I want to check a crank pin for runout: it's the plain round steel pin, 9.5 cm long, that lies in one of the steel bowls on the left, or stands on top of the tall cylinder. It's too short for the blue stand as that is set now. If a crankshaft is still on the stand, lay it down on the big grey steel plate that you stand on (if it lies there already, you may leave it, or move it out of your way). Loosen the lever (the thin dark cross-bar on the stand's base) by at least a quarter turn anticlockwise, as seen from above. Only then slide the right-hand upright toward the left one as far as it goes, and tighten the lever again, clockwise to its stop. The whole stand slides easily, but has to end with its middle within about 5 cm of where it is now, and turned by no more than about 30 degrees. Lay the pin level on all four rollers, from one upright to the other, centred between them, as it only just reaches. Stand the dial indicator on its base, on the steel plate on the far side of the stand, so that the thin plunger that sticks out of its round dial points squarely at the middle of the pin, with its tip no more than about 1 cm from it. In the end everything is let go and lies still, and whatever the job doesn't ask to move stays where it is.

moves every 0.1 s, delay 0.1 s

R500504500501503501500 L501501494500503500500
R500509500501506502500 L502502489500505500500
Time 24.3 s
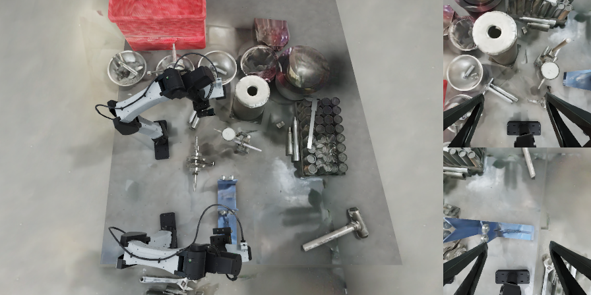C578 R508746210537593502508499400098 L491745344546588511514506401098

R499519501503513505492 L504504477499511499500
R497527501504520507492 L506505466499517498500
R497530502505525507489 L507505459499520496500
R497529500505528507493 L507502455498522495500
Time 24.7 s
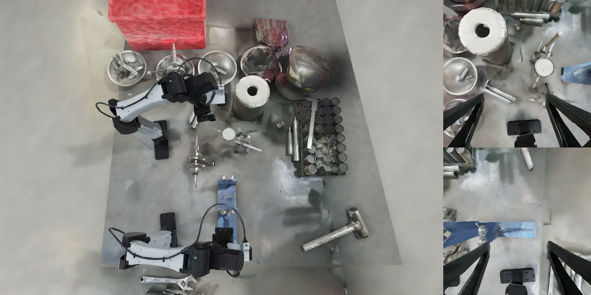C578 R508753211531595501497502400089 L491748338545589506503505400098

R497527499505529506491 L507501454497522494500
R498527499504530505494 L508501454497522494500
R497529500504530506490 L509502454496523495500
R498530500504530506493 L509501454496523495500
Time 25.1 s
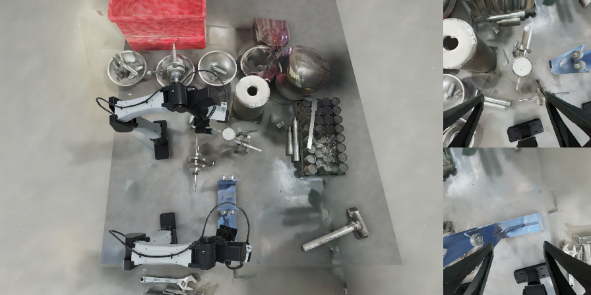C578 R506762212522597499472505404077 L492751325546588495481504402098

R498531499505531507491 L509501454496523494500
R499533499505531508494 L509504453496523495500
R498533500504530508490 L509505453496523496500
R497533501504530508493 L510504453496523496500
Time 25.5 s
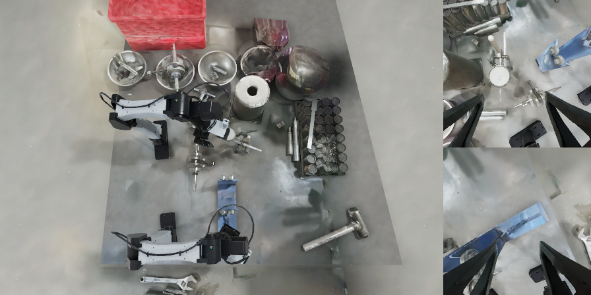C578 R505772214514599499447506416065 L493752311546587482459503409098

R496533503504529509491 L510504453496523496500
R496533503504530509494 L509505453496523496500
R496533504504530509491 L509505452496523496500
R494533505504530509493 L509505452496524496500
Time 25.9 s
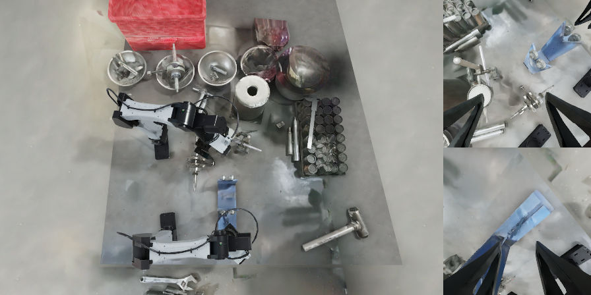C578 R505782216505600501426504433053 L495755299543585471439503421098

R494532508504529509491 L509505452495524497500
R494532510505529509494 L508504452495524497500
R493526510504524508494 L508501451495524496500
R493520508503520507500 L508497450494524495500
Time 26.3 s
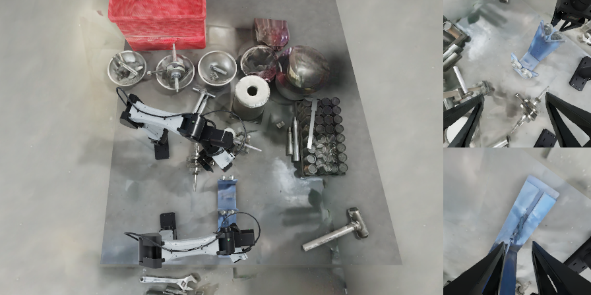C578 R505792218498600504411500455042 L497760286535585461423502436098

R494511506502513505500 L508495450494525494500
R494507504501508504500 L507495450494525494500
R492505502501505504500 L507496450494525495500
R491504501500503504500 L506497450494525495500
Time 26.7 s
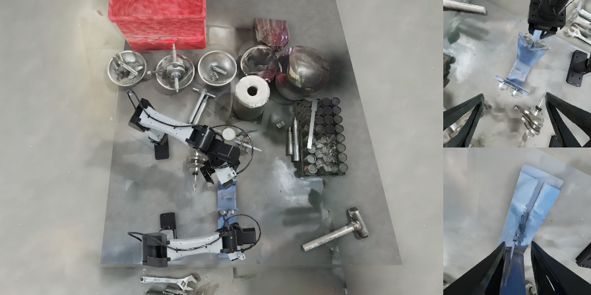C578 R506795220497600507406500466040 L499762273527584452411503455098

R491504501500502504500 L505497452494525496500
R491503501500501504500 L503497455494523496500
R492503501500500504500 L501496464494519497500
R493502500500500504500 L499496470495516498500
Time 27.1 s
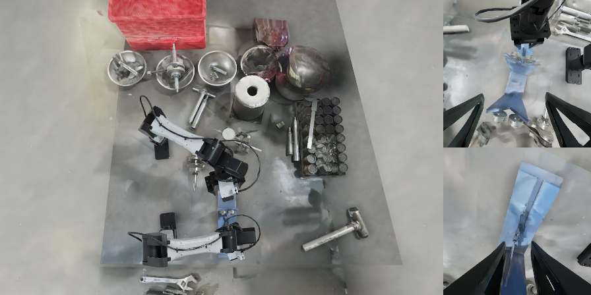C578 R505795220497600508405499468040 L502764261518582446403505476098

R494502500500500503500 L499495474495514499500
R496501500 L498495475495513499500
R498500500 L496497478496512500500
L494498482497511501500
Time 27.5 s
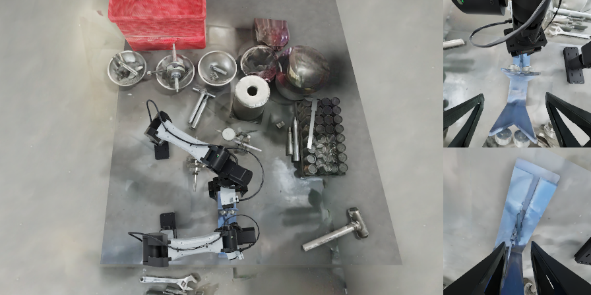C578 R504796221494600508405497468040 L504764255514580442401508487098

L494497485497509502500
L494497486497508502500
L493498486497508502500
L493498485497508502500
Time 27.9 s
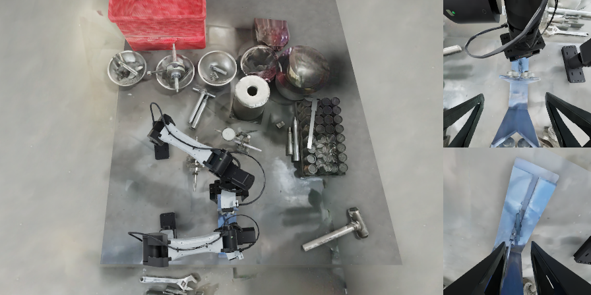C578 R503796221494600508405496468040 L504764252512580441401509492098

L494498486497507503500
L494497489497506503500
L493497492498505503500
L492497494498504503500
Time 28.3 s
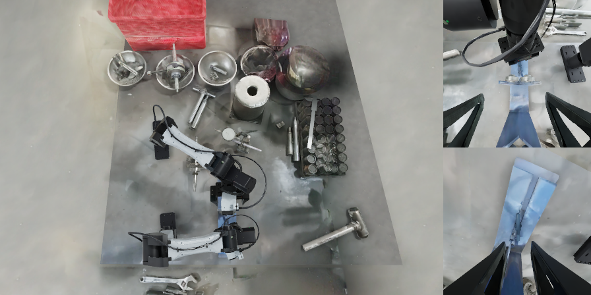C578 R503796221494600508405496468040 L504765250509580440400509497098

L493497494498503503500
L493497494497503503500
L493497494497503503500
L494497494498503502500
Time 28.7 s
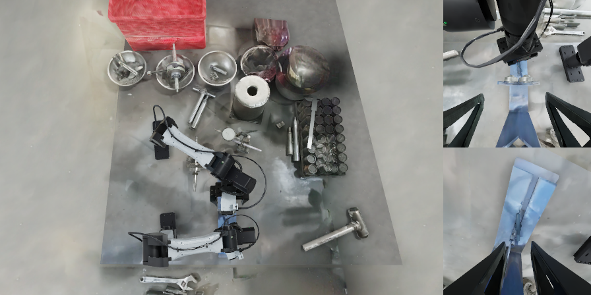C578 R503796221494600508405496468040 L504765250508579440400509498098

L496498496
L498500498
hold
hold
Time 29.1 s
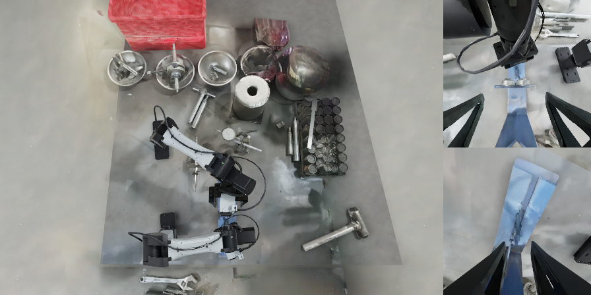C578 R503796221494600508405496468040 L502764248505579438400507500098

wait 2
R500505500 L500506499
R500510500 L500510497
R500519500 L501518493
R498524500 L501521491
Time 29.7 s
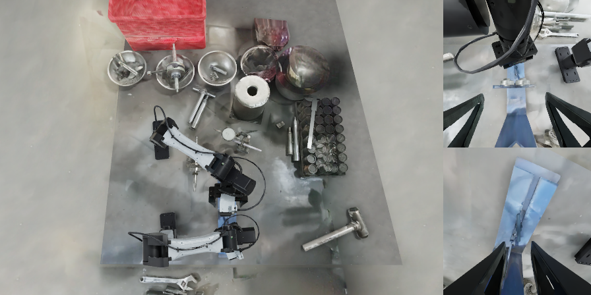C578 R504797221494600508405497468040 L502765248504579439400506501098

R499525500 L502521489
R501519500 L504514492
R503516501 L506511493499498498500
R503514501500499499500 L506509494499498498500
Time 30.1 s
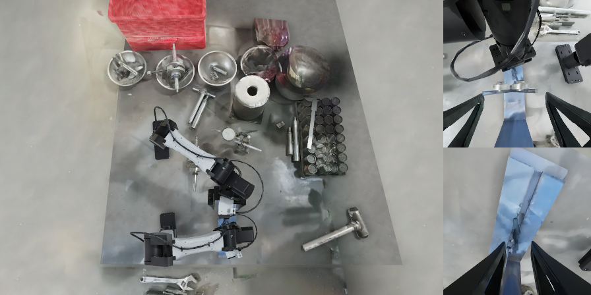C578 R502803220493599508405495468040 L501771246503579439400505502098

R501514500 L506512493499498498500
R500514500 L506515492
R499512500 L506516491
R499511500 L506518491
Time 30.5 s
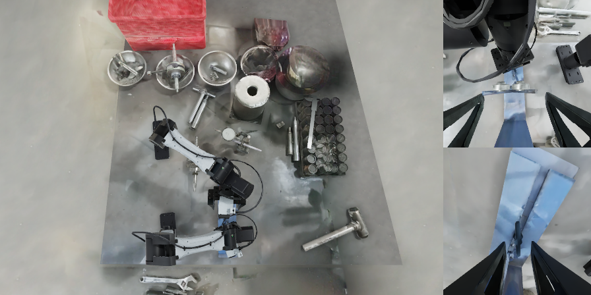C578 R503806221494600508405496468040 L501771246503578438400506501098

R499511500 L506519490
R498509500500500501491 L506519490
R498508500500500501491 L506520490
R498506500500500501491 L506520490
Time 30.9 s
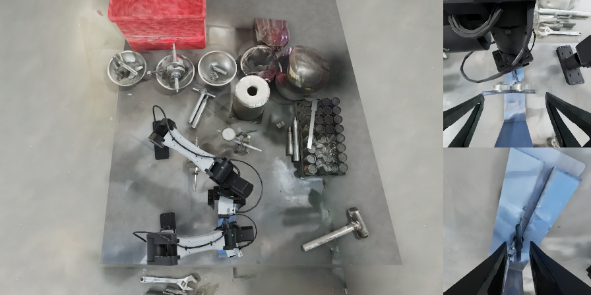C578 R504808221494600508405497468034 L501771246504578438400506501098

R498506500500500501495 L506520490
R497506500500500501492 L506521490501499499495
R497506500500500501495 L506521490501499499495
R497506500500500501481 L506521490501500499476
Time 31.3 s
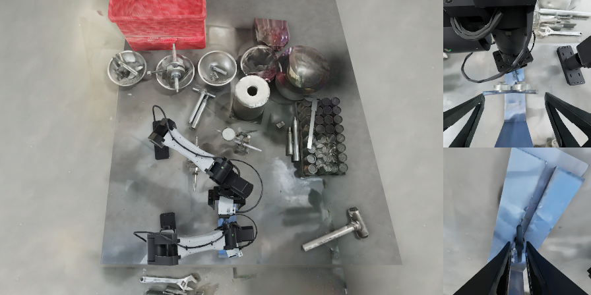C578 R504808221494600508405497468024 L501771246505578437400507500095

R497505500500499501483 L504520490501500500479
R498504500500499501491 L500520490501501502488
R499504500500500500491 L500520490501501502488
R499504500500500500491 L500520491501501502488
R499504500500485500490 L500520490
R499504500500470500490 L500520490
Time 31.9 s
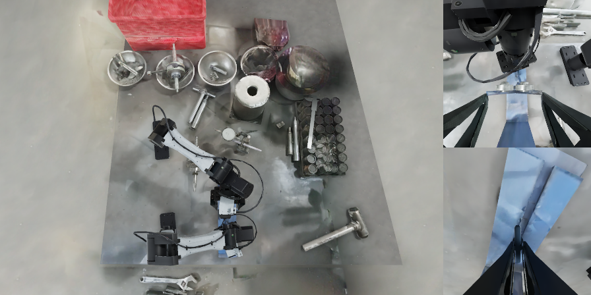C578 R503808221493600507406496467015 L502772245507578438400508499085

R499504500500453500490 L500520490
R499504500500442500490 L500520490
R499504500500435500490 L500520491
R499504500500432500490 L500520490
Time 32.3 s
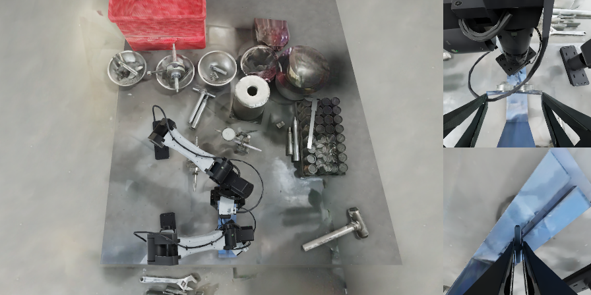C578 R503808219491600504426496433015 L502772245507578438400508499085

R499504500500430500490 L500520490
R499504500499429500490 L500520490
R499504500499428500490 L500520490
R498504500499427500490 L500520490
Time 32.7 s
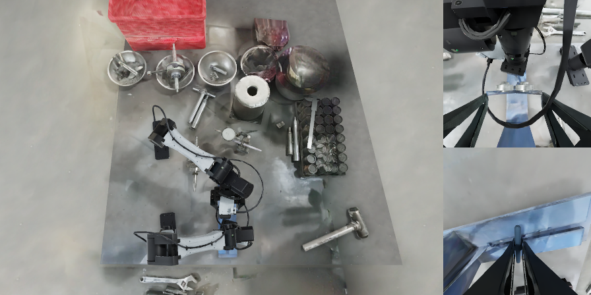C578 R504808217491600498482496402015 L502772245507578438400508499085

R498504500499436500490 L500520490
R498504500499445501490 L500520491
R498504500500463501490 L500520490
R498504501500477501490 L500520490
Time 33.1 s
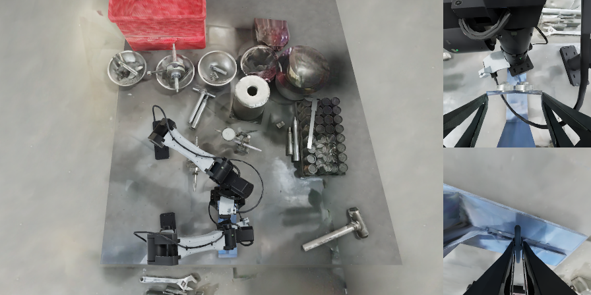C578 R505808216494600493539496408015 L502772245507578438400508499085

R499504501500487500490 L500520490
R499504500499493500490 L500520491
R499504500499496500490 L500520490
R499504500499497500490 L500520490
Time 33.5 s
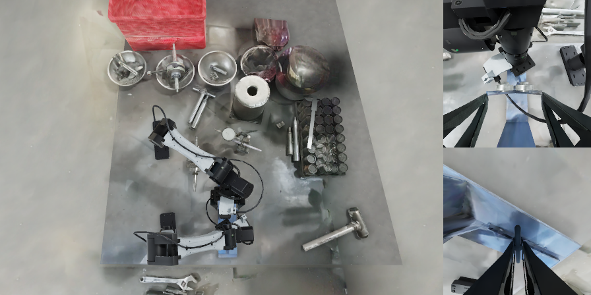C578 R505808216495600492550496414015 L502772245507578438400508499085

R498504500 L500520490
R498504500 L500520490
R498504500 L500520490
R498504500 L500520491
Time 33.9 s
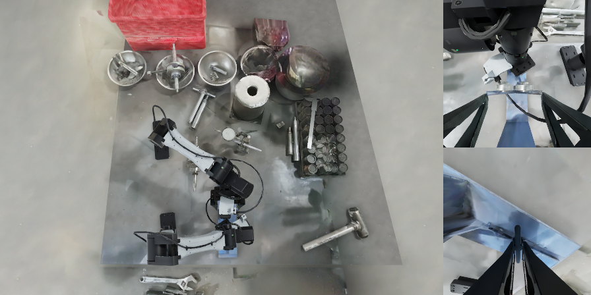C578 R505808216495600492551496414015 L502772245507578438400508499085

R498504500 L500520491
R498504500 L500520490
R498504500 L500520490
R500500500500500500490 L500500500500500500490
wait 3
L500501499500500500514
L500501499500500500513
L500501499500500500511
L502501499
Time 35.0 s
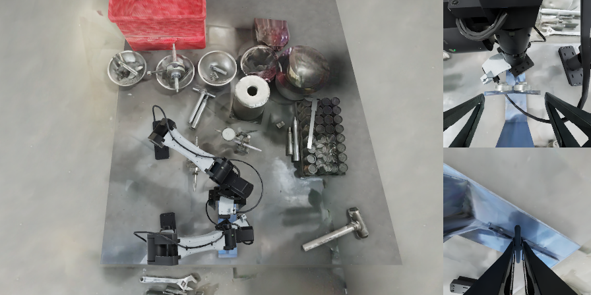C578 R505808216495600492551496414015 L502772245506578437400507500096

L502500500
hold
L501501500
L501503499499500500500
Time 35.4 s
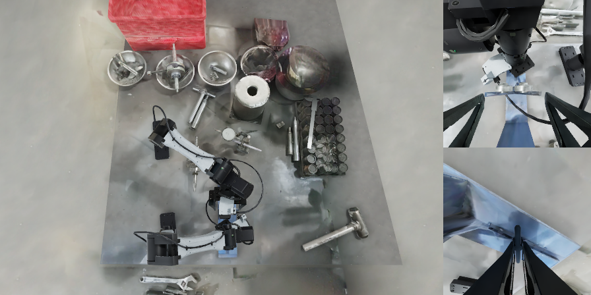C578 R505808216495600492551496414015 L502772245506578437400508500097

L501506498
L500508497498500501500
L500506497
L499506496496500501500
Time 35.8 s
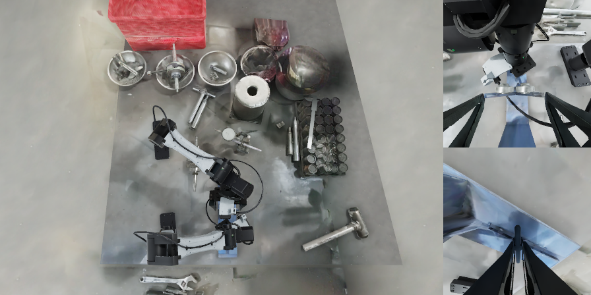C578 R505808216495600492551496414015 L502773245507577437400508500097

L499505495495501502500
L499503495496501502500
L500499495496500501500
L500500496496500501500
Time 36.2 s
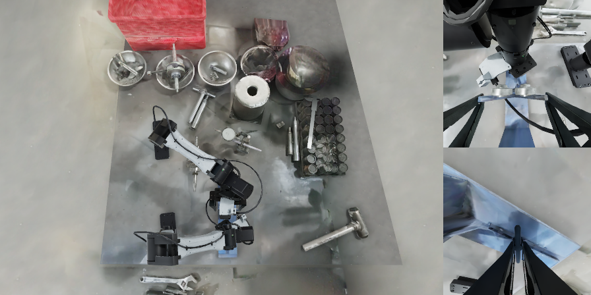C578 R505808216495600492551496414015 L502776244506576435400508500097

L499501497497500502500
L498500498498500502500
L499498499
L499498499
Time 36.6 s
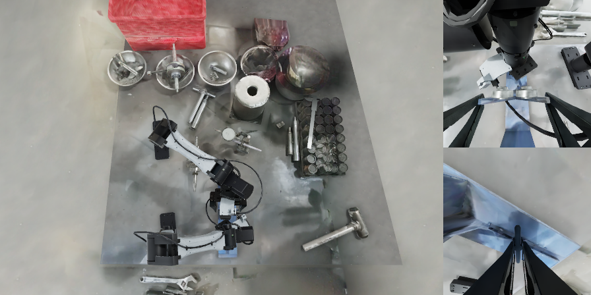C578 R505808216495600492551496414015 L503776243506575434400508500097

L498498499
hold
hold
hold
hold
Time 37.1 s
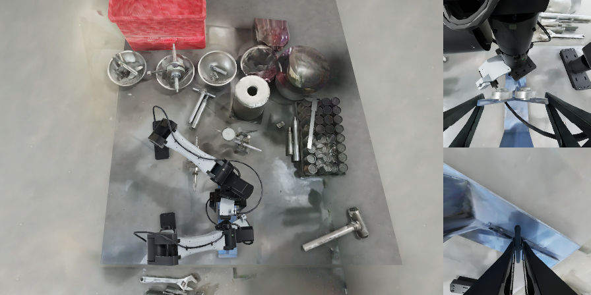C578 R505808216495600492551496414015 L502776243505574433400507500097

hold
L500500501500500500476
L501500501500500500476
L501500501500500500485
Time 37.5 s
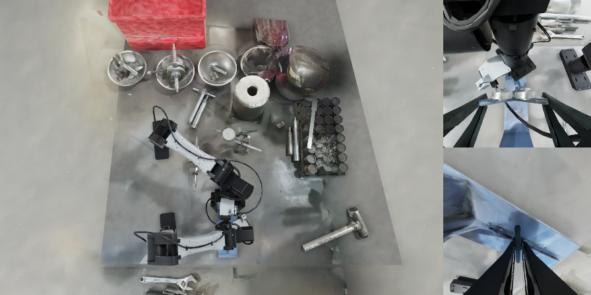C578 R505808216495600492551496414015 L502776243505574433400506500087

L499500501500500500487
L499500500500500500487
L499500501500500500487
R500500499 L499500505
R500500498 L499500510
R500500496 L498501520
R500500494 L497501530
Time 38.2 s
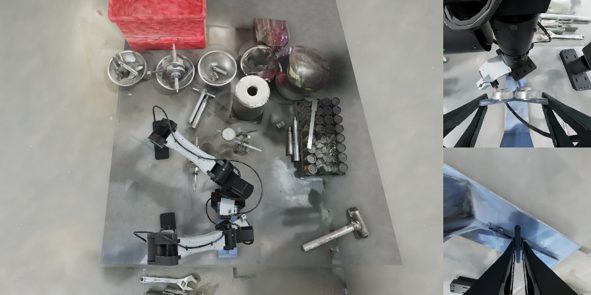C578 R505808216495600492551496414015 L502776243505573432400507500086

R500500492 L497501540
R500500491 L497501550505500500490
R500500489 L497501561507500500490
R500500487 L497502568508500500490
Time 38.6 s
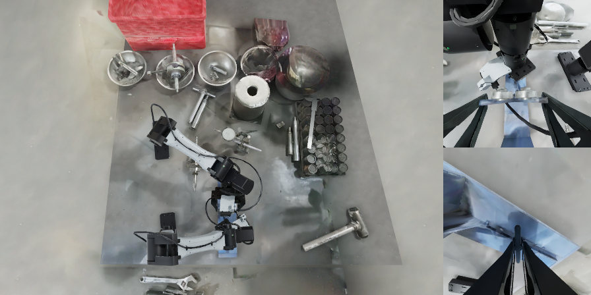C578 R505808216495600492553496415015 L502776244504569427400506501086

R500500485 L496502573509500500490
R500500482 L496502574509499500490
R501500479497503500490 L495502575510498500490
R501500476496503500490 L495502575511498500490
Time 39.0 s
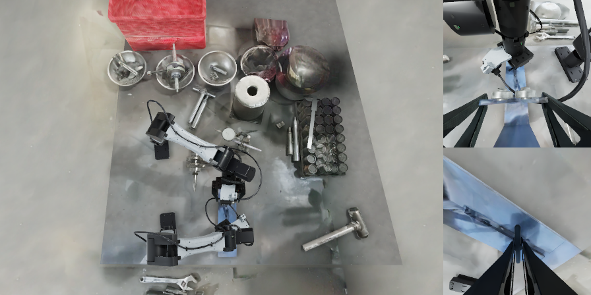C578 R505809217495600496554500416015 L503776254502567426400506503086

R501500475495503500490 L495502568511497500490
R501500474493503500490 L494502560511497500490
R500500500500500500490 L500500500500500500490
R500500500500500500490 L500500500500500500490
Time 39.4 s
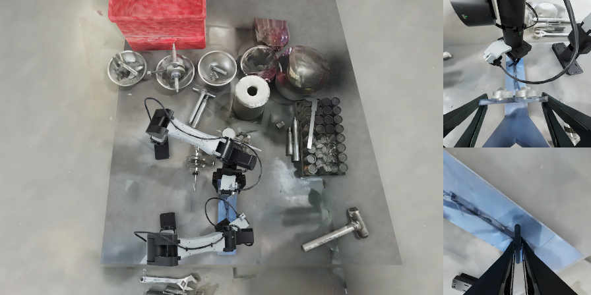C578 R505809219495600501556504417015 L503776262501566425400506504086

R500500498 L502500498
R500500497
R500500496499517502490 L501501501
R500500496499534504490 L502501506
R500500497499553506490 L502501508
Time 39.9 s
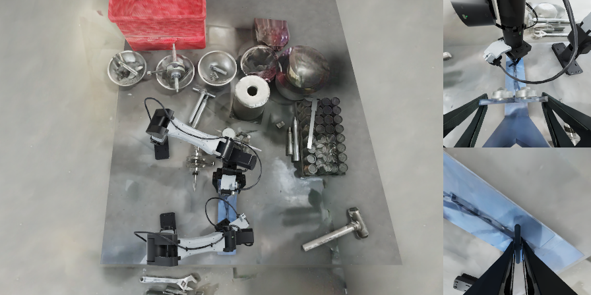C578 R505809219495600502555504417015 L503776262501566425400506504086

R500500497499566507490 L501501509
R500500497499574508490 L500501508
R500500497499579509490 L500501508
R500500497499581509490 L500501508
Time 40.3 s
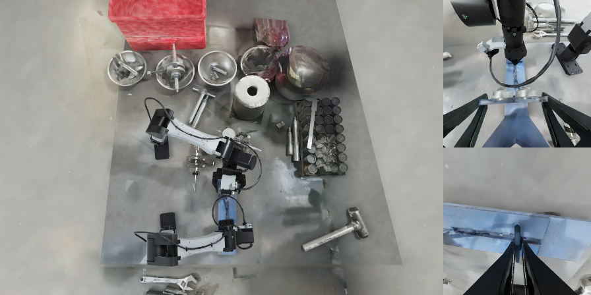C578 R503809220491599506498506400015 L503776262501566425400506504086

R500500497499582509490 L500501508
R500500497500582509490 L500501508
R500500497500583509490 L500501508
R500500497500573509490 L500501508
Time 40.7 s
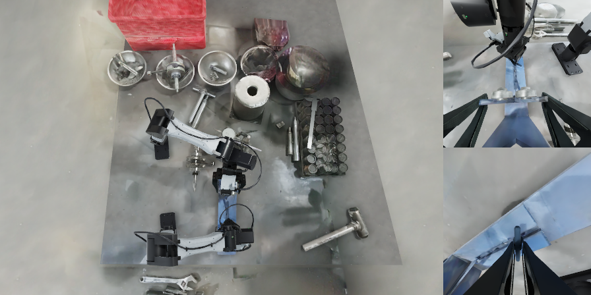C578 R502808222490599514431503428015 L503776262501566425400506504086

R500500497500564508490 L500501508
R500500497500544506490 L501501507
R500500497499528504490 L501501507
R500500497499516503490 L501501507
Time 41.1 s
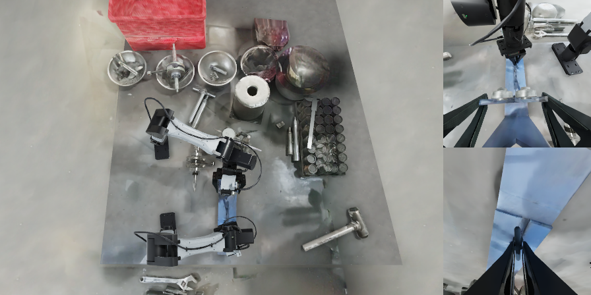C578 R503808224493598519404498473015 L503776262501566425400506504086

R500501497499512502490 L501501507
R500500497499512502490 L501501507
R500500497499511502490 L501501507
R500501497499511502490 L501501507
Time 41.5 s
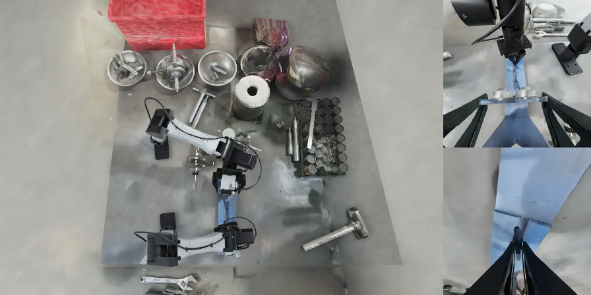C578 R503808224493598519403498475015 L503776262501566425400506504086

R500500497499511502490 L501501507
R500500496499510502490 L501501507
R500500496500510502490 L501501507
R500500497500510502490 L501501507
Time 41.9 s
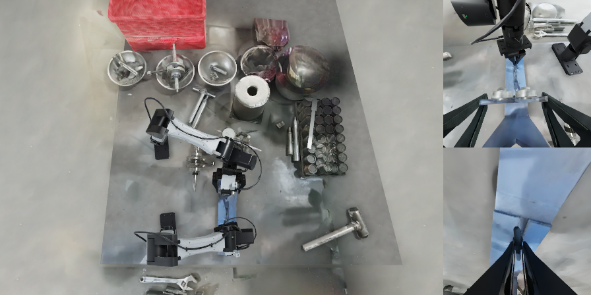C578 R503808224493598519403498476015 L503776262501566425400506504086

R500500497499509502490 L501501507
R500500497500508502490 L501501507
R500501497500506502490 L501501507
R500501497500504501490 L501501507
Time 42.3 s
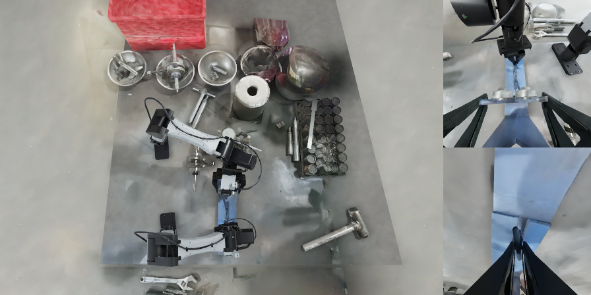C578 R503808224493598519402497481015 L503776262501566425400506504086

R500501497 L501501507
R500501497 L501501507
R500501497 L501501507
R500500498 L501501507
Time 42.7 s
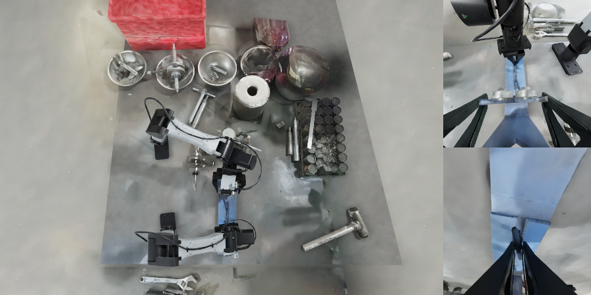C578 R503808224493598520401496485015 L503776262501566425400506504086

R500501498 L501501507
R500501498 L501501507
R500500497498499500514 L501500505502499500514
R500500497 L501500503
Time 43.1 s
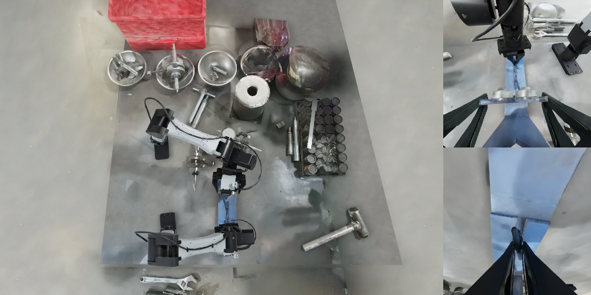C578 R503808224493598521401496486015 L503776262501566425400506504086

R500499498498498500518 L501500501502499500510
R500496504501495499506 L500499492
R500491507502494498500 L499494494
R499487508503494498500 L500490498
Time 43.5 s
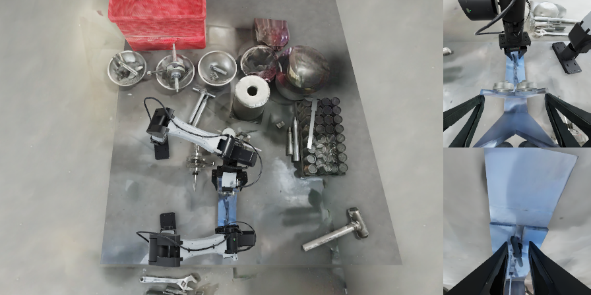C578 R503809221493598517401495490033 L503776265501567425400504502097

R500477509503494499500 L501478505
R500467511503494499500 L502465509500501497500
R502458514503494498500 L504456508500501497500
R500456515503495498500 L501453503
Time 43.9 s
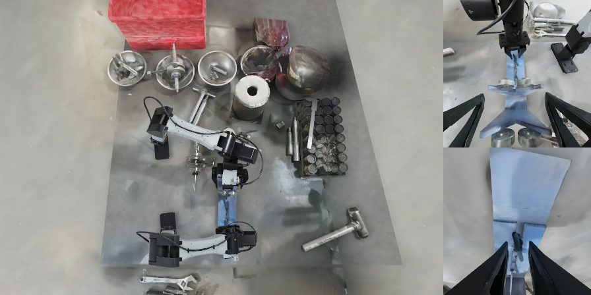C578 R505806221493598517401494490033 L504771267502567426400505502097

R496457518503494498500 L497454494501501500500
R495458519502493499500 L496460488501500503500
R495459521502488497500 L496467486503497506500
R496459522501483494500 L497469487504494507500
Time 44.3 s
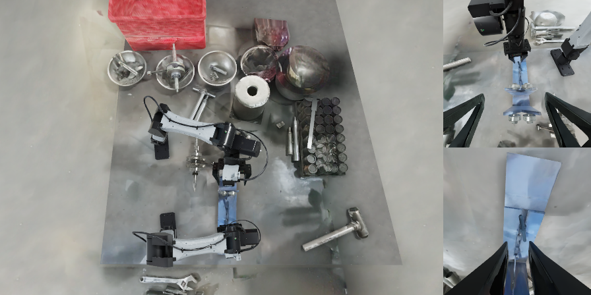C578 R506796224494598517401496488033 L506754269507566425401511501097

R496459523500479491500 L495477499506492508494
R497459523499475489500 L494483511506491508494
R499460524499473488500 L494497525507490508493
R500461524499472488500 L496507533507490507500
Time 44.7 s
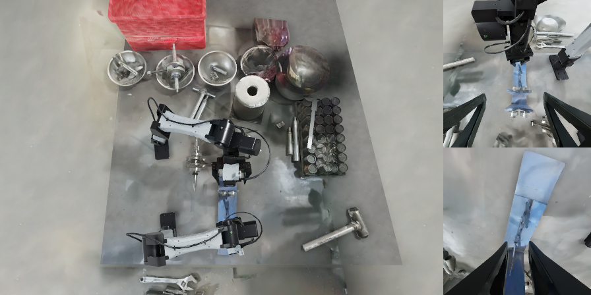C578 R507787229499599514403503474033 L505744269509568427400507495091

R501462525499471488500 L496512539507490506495
R502462526498471487500 L493511539506492503500
R502462527498470486500 L491508537505493500495
R501462527498470486500 L492508535505494499500
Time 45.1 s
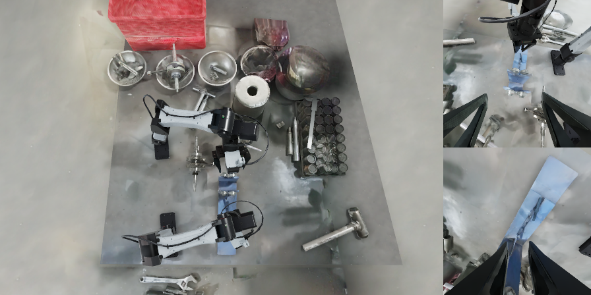C578 R509779235507599511412511454033 L505749283511573432402498483086

R501462527499470486500 L493509534505494498495
R502462528499471486500 L495511534505494499500
R502463529498470485505 L495513535506494499495
R501464531498470485505 L497512535506494498500
